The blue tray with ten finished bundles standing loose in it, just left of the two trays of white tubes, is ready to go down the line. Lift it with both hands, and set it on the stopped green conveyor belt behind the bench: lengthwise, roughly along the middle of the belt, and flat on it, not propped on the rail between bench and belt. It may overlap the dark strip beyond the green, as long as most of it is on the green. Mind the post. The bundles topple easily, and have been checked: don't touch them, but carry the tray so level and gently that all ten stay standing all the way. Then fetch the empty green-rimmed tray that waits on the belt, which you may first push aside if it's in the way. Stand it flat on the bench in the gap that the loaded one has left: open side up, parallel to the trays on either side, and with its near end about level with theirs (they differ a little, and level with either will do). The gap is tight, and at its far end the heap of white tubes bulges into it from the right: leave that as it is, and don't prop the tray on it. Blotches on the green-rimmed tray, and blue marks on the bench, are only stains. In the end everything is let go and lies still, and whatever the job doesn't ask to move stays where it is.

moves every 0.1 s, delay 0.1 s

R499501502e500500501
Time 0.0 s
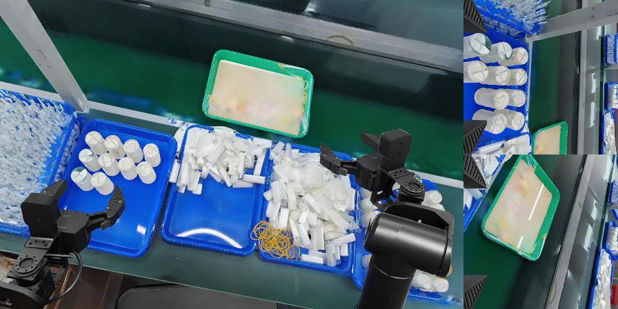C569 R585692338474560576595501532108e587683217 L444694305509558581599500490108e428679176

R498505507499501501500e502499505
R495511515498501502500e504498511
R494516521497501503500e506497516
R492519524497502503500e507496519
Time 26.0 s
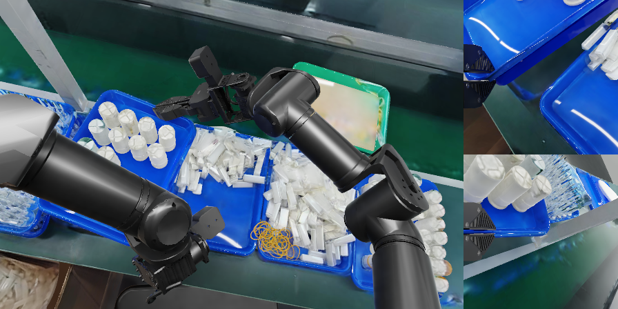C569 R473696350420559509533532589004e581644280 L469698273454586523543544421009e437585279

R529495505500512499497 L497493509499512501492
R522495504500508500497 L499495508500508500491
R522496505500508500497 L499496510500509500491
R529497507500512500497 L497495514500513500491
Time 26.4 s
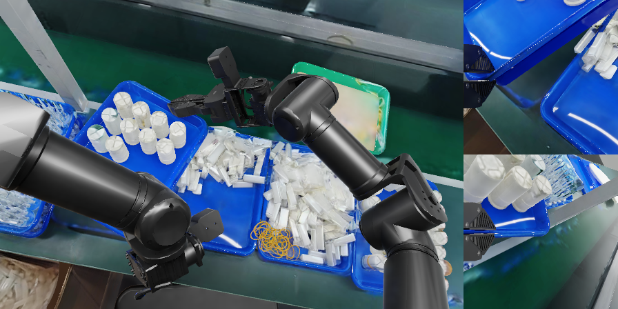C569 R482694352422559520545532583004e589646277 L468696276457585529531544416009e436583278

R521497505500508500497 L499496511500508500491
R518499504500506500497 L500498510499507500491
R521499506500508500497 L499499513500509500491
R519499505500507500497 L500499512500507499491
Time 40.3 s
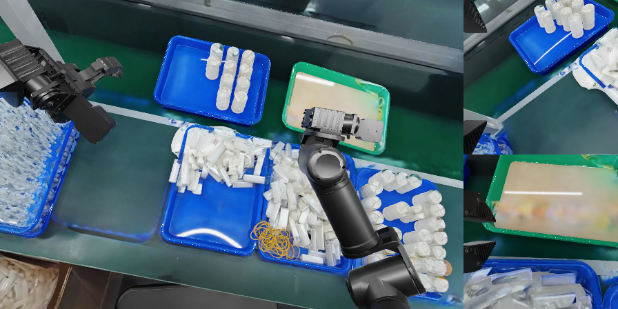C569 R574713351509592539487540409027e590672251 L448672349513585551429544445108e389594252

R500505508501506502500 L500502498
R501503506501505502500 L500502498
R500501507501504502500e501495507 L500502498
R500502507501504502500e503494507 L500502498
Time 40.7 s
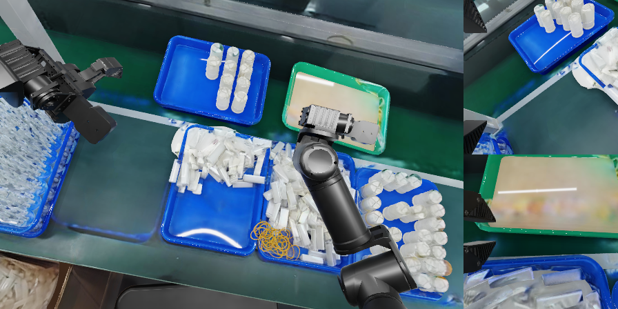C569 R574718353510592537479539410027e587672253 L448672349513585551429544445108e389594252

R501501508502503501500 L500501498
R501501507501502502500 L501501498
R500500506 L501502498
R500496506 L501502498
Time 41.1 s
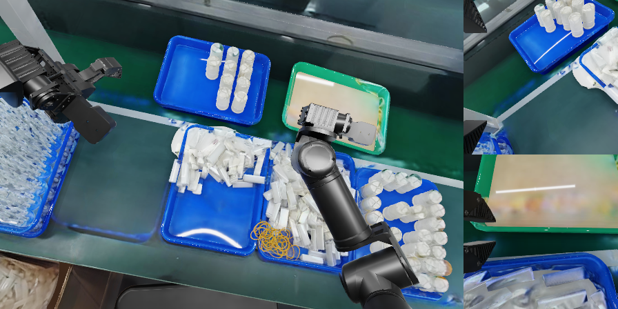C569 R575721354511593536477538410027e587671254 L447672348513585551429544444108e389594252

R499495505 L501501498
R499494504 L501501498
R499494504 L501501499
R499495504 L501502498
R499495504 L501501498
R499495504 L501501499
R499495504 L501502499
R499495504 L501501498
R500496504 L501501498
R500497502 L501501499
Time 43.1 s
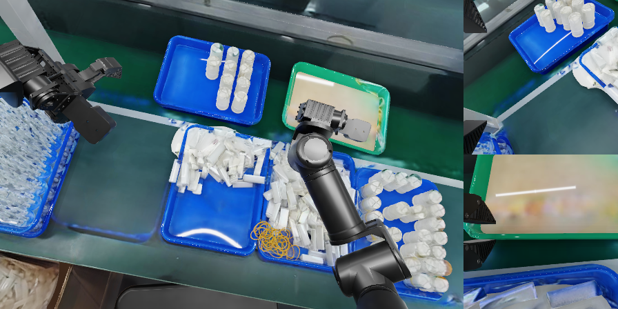C569 R575727360510592538475539411022e583670257 L447672348513585551429544444108e389594252

R501514505e502496504 L501501498
R502510504 L501501499
R502509503 L501502498
R500509502 L501501498
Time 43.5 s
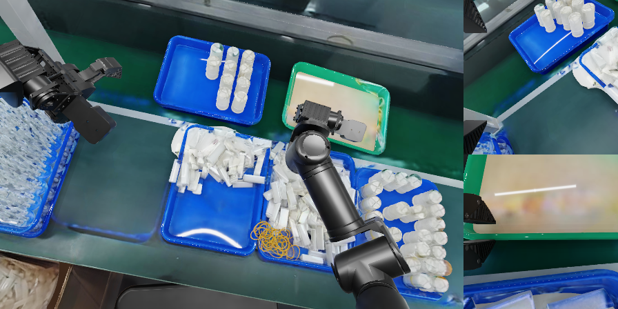C569 R576733362510592538474539412022e582669259 L447672348513585551429544444108e389594252

R500508502 L501501498
R500507503 L501501498
R500507503 L501502498
R500506502 L501502498
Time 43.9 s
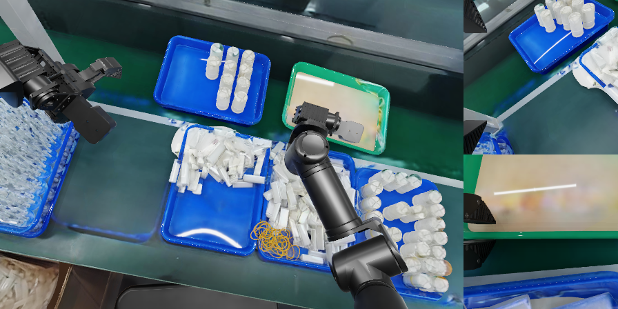C569 R576736363510592537475539411022e582669259 L448672348513585551429544444108e389594252

R500504501e504497502
R500503501e505497502
R501500502
R500500501
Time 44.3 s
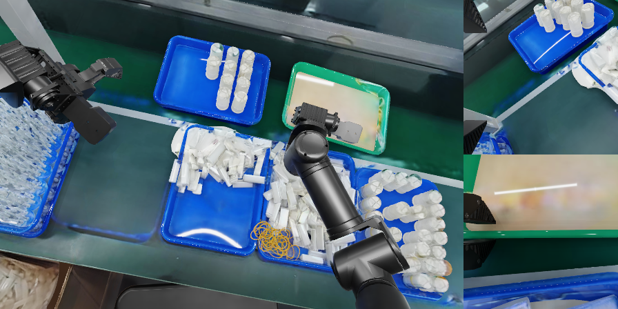C569 R576738363510592537474539411022e582669260 L448672348513585551429544445108e389594252

R500500500501500500479
R500500500500500500479
R501501499500500500486
hold
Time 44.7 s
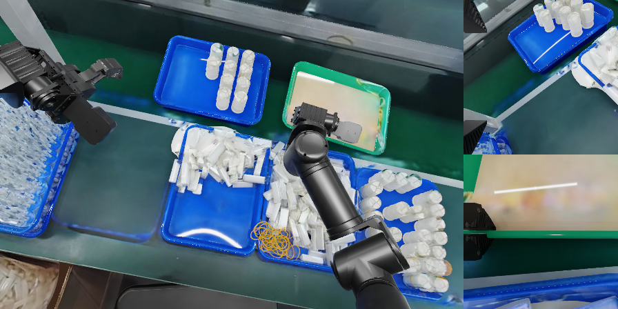C569 R575737364510592538475539412004e582669260 L448672348513585551429544445108e389594252

hold
hold
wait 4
R500497500
R500494500
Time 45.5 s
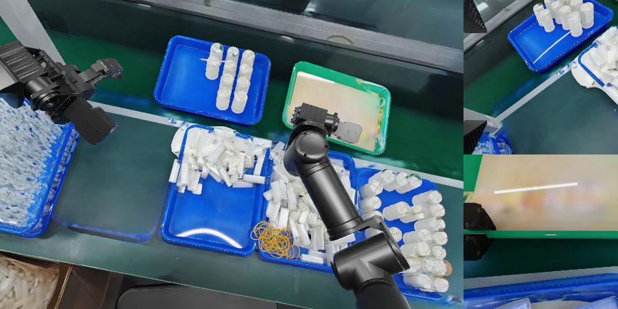C569 R576737363510592538475539412004e582669260 L448672348513585550429544445108e389594252

R500484500
R499476501
R499468501
R498465499501498499497
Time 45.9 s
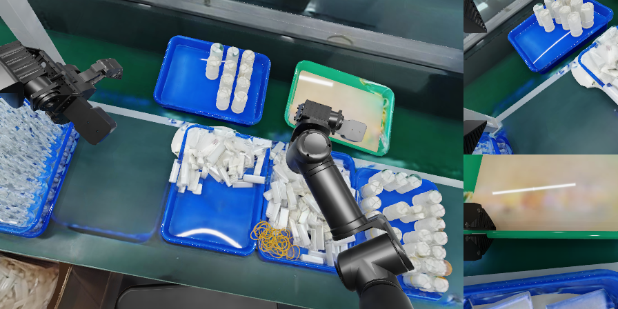C569 R576732362510593537474538411004e584668260 L448672348513585550429544445108e389594252

R498466499502497499497
R498470498502497499497
R498480498
R499487499e510493503
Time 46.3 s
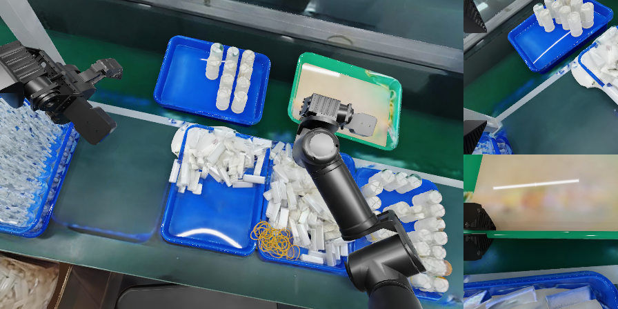C569 R575720360509592538476539411004e589667259 L448672348513585550429544445108e389594252

R499493500e508494503
R500494503
R498496503
R498497502
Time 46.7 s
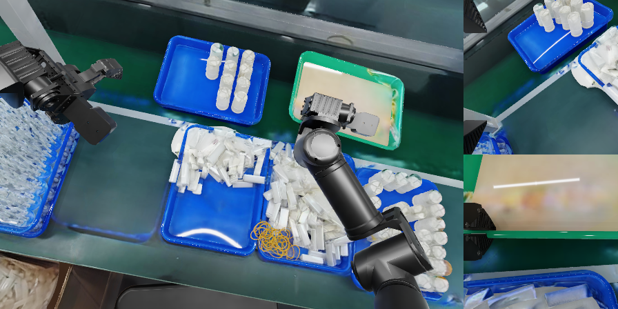C569 R575718360509592538476539411004e591665260 L448672348513585550429544445108e389594252

R499498502
hold
hold
R498495498500498500497
R497490495
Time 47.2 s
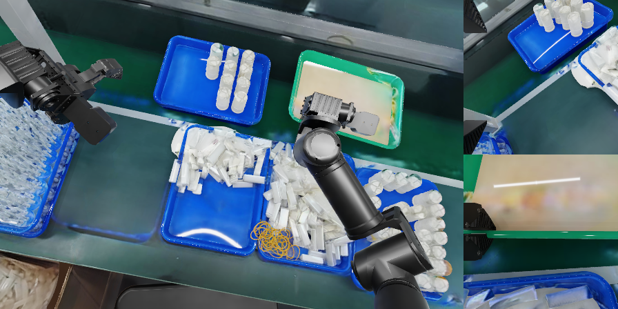C569 R575718360509592538477539411004e591665260 L448672348513585550429544445108e389594252

R496482489500496500497
R495476484500494500497
R493469478501492499497e529488493
R491465473501490499497e543471497
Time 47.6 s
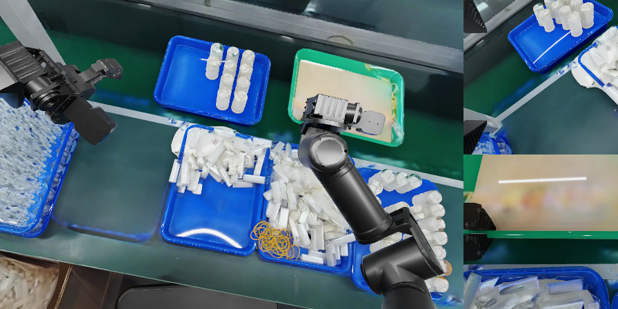C569 R573709354506592538483539409004e597663258 L448672348513585550429544445108e389594252

R491473471500489499497
R492480471501489499497
R491487471500491500497
R492493468499491499497e524484488
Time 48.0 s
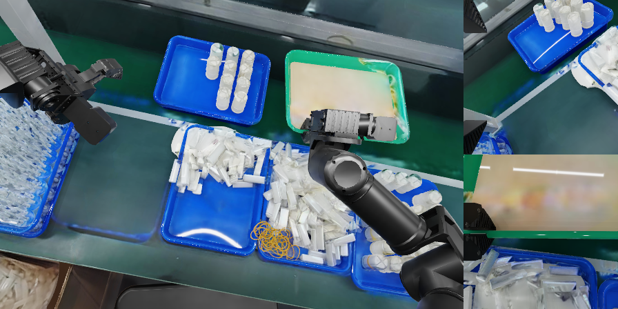C569 R569700344501592539495539408004e610656255 L448672348513585550429544445108e389594252

R492494466500491499497
R491494466501491500497
R490497465500491500497
R491498465500491500497e521481487
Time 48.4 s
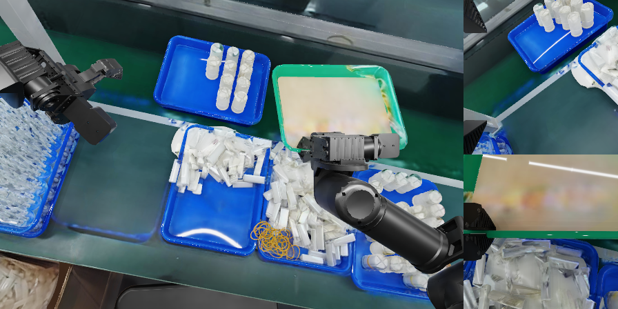C569 R565697329496592539508539408004e620650249 L448672348513585550429544445108e389594252

R491498465500491500498e521477488
R492497465500490499497
R488498466500489500498
R488500466499489500497
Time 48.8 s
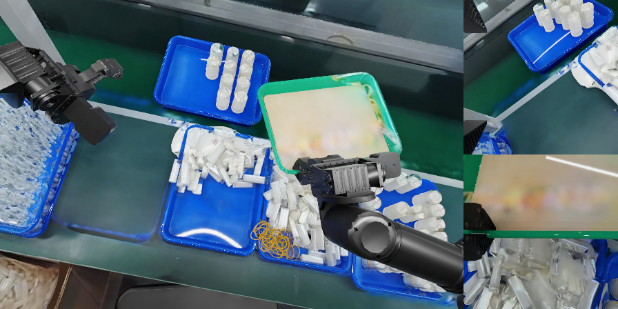C569 R561696315490592538521539410004e627643243 L448672348513585550429544445108e389594252

R485500468500489500497
R481500469500489500497e506490495
R479502470500488500497e504492498
R477501474500488499497
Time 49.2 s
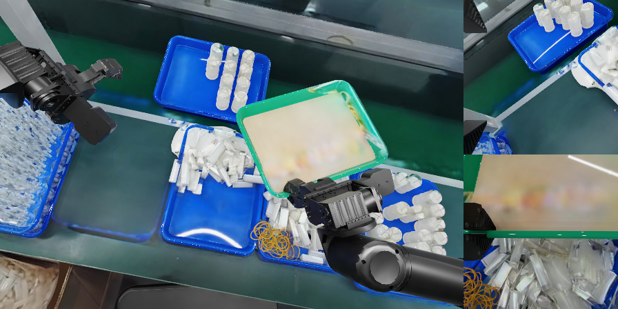C569 R554696301484592536535539415004e630640240 L448672348513585550429544445108e389594252

R474502476500488499497
R471503475500488501497
R470503477500488501497
R469504478499487500497
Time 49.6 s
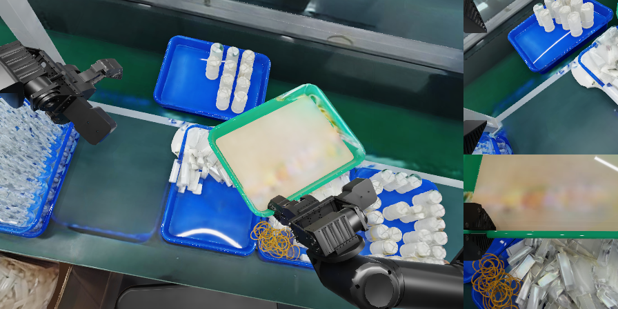C569 R544697291479592533549539422004e628643240 L448672348513585550429544445108e389594252

R468503480499487500497
R467502483500488500497
R466503484500488501497
R467504485500488501497e483511517
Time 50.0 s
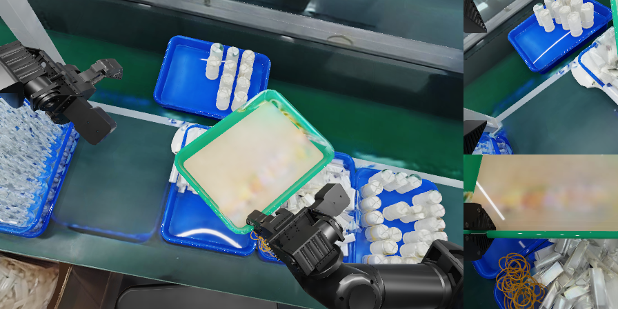C569 R531698283474592528562539432004e622650244 L448672348513585550429544445108e389594252

R468503487500488500497e481509520
R466502490501488500497
R467502491501488500497
R466503492500488500497
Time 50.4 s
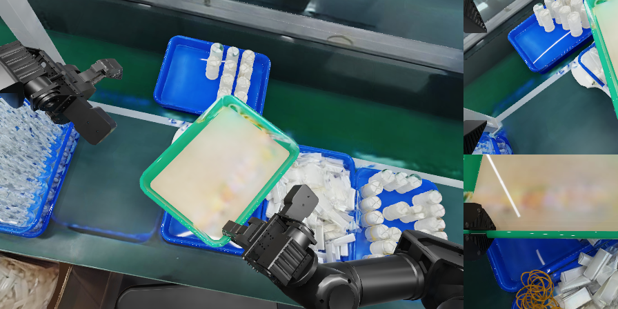C569 R517700278469592523573539444004e614655250 L448672348513585550429544445108e389594252

R465502494500488500497
R465502495500488500497e475500526
R464502497500488500497e475496528
R464501501501488500497
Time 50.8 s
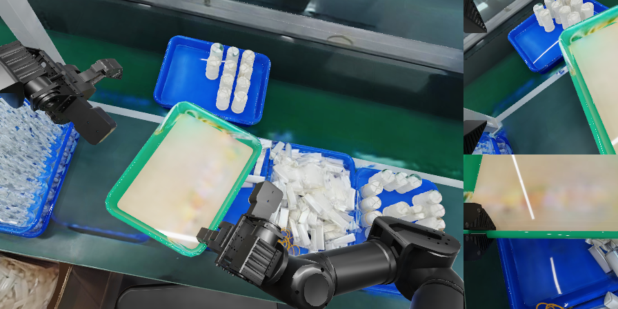C569 R503701274466592517582538457004e604658258 L448672348513585550429544445108e389594252

R463501502501488501497
R478500501501493501497
R478501502501494500497e483489520
R469505501500491500497e476487525
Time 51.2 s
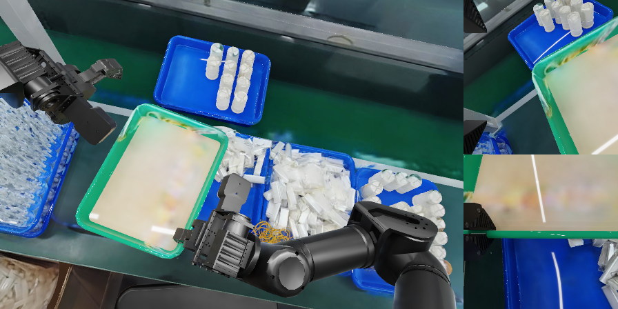C569 R491702274463592512587539469004e595658265 L448672348513585550429544445108e389594252

R465505503501490500497
R469511503501491500497
R473516501500492500497
R479517501500494500497e483494510
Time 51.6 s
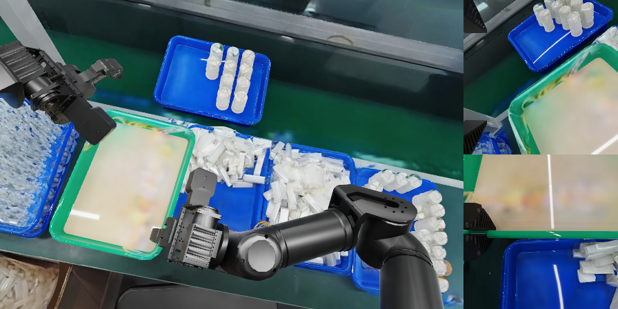C569 R478706274462592507590539481004e586655272 L448672348513585550429544445108e389594252

R486511501500497500497e489492510
R491509502
R491510501
R492510499
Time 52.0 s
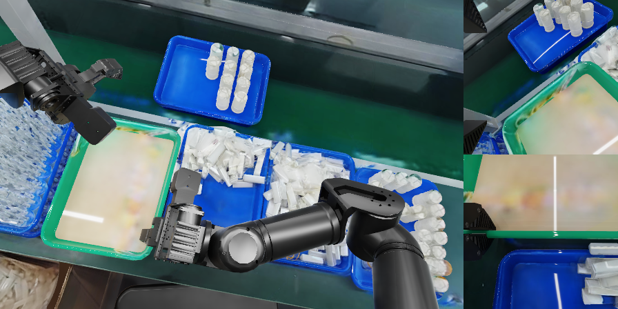C569 R473711275462592506591539484004e581654275 L448672348513585550429544445108e389594252

R494508499
R494506499e495497504
R495504499e496495505
R497504500
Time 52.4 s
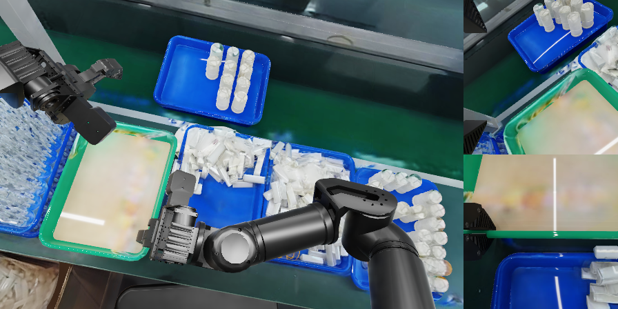C569 R470715274462592505591539484004e578654275 L448672348513585550429544445108e389594252

R497506500
R497507500
R497504499
R498501499
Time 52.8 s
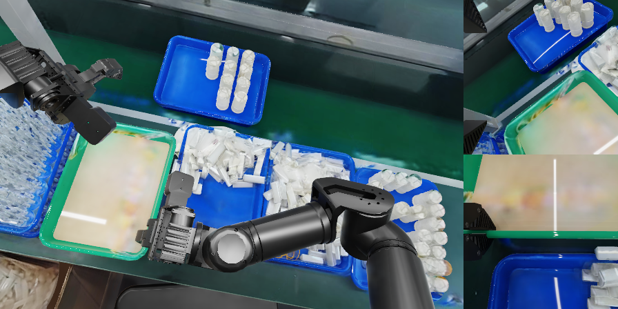C569 R470717275462592506591539484004e577654275 L448672348513585550429544445108e389594252

hold
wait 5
R499501501
R499502502
R498506503
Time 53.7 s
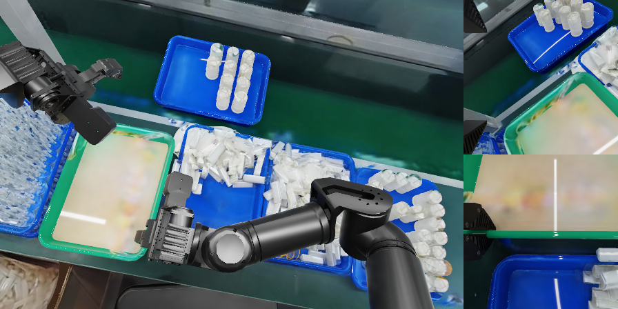C569 R469717275462592506591539484004e577654275 L448672348513585550429544445108e389594252

R496509503
R498512501
R500514499
R501510499
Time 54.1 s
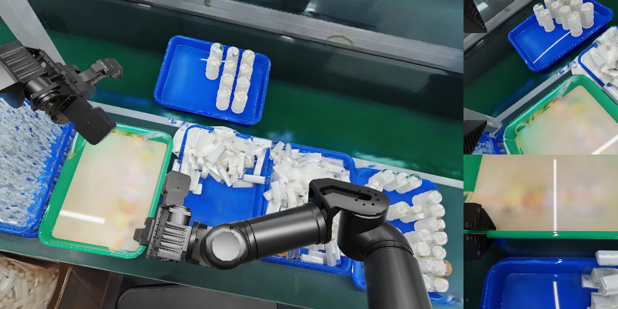C569 R468720276461592506591539484004e576655275 L448672348513585550429544445108e389594252

R501508499
R500508500
R501508499
R501507499
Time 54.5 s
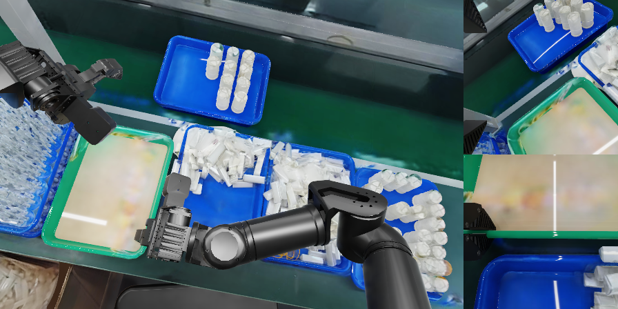C569 R468724276461592506591539484004e576656274 L448672348513585550429544445108e389594252

R500507499
R500505499
R501505499
R501505499
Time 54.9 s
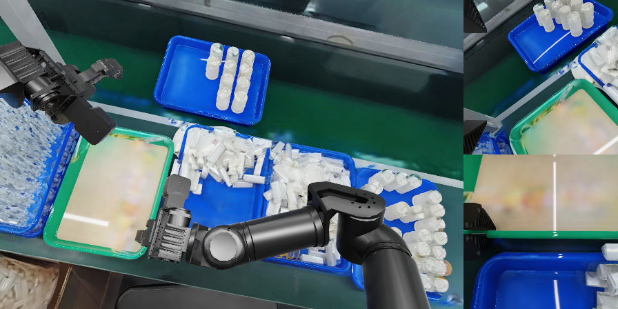C569 R468726276461592506591539484004e576657274 L448672348513585550429544445108e389594252

R501505499
R501504500
R500502500
hold
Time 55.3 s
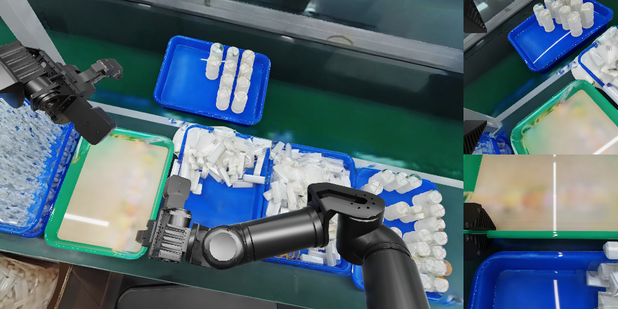C569 R468728276461592506591539484004e576657273 L448672348513585550429544445108e389594252

hold
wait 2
R501501499500500499516
R501501499500500500516
R501501500500500500512
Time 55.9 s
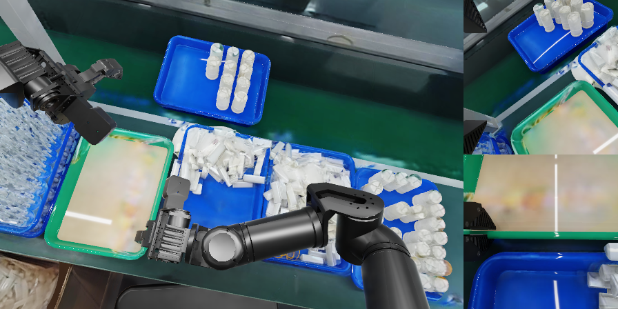C569 R468728276461592506591539485009e576657273 L448672348513585550429544445108e389594252

R502501500500500499505
R502501499
R502502499
R503502500
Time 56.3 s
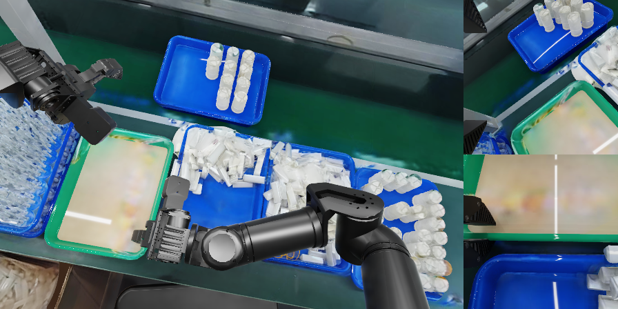C569 R467727276461592506591540485018e576657273 L448672348513585550429544445108e389594252

R504498499
R506494499
R509487499
R511481500
R512475499499501500509
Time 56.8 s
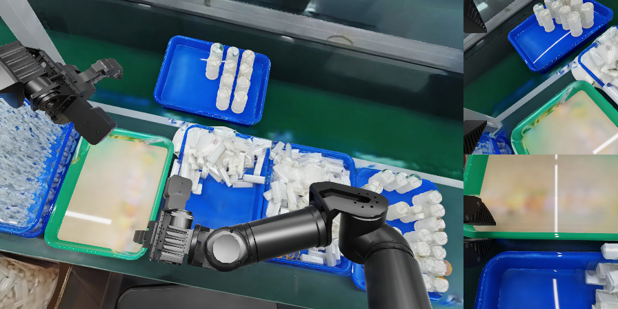C569 R469724275461592506591539485018e577656274 L448672348513585550429544445108e389594252

R513471499499501500509
R514471499500500499534
R513472499500500499530
R511477499500500500540
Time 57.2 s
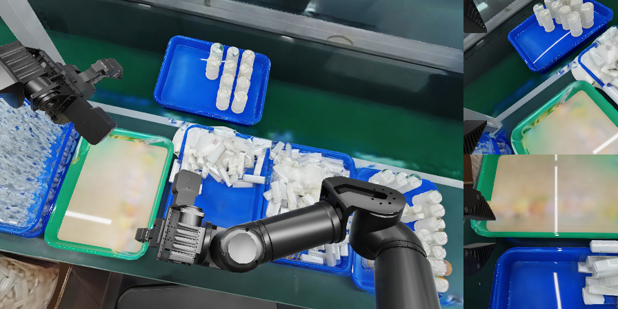C569 R474712274462592506591539485039e582652275 L448672348513585550429544445108e389594252

R509482499500500500535
R508489499499501499540
R505493500500501499539
R504497500500500499527e502492504
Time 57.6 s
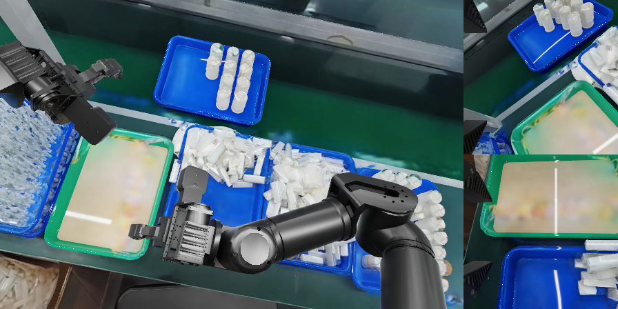C569 R477705274461592506591539485087e584650276 L448672348513585550429544445108e389594252

R503500500499500500515e502493504
R503501500500500499505
R503502499
R502502499
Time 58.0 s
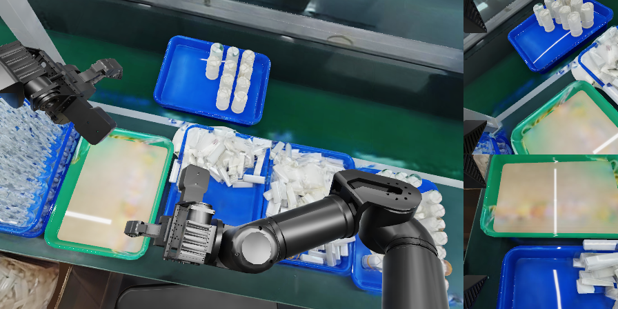C569 R477704274461592506591539485108e585648277 L448672348513585550429544445108e389594252

R502502499
R502501499
R502502499
R503502500
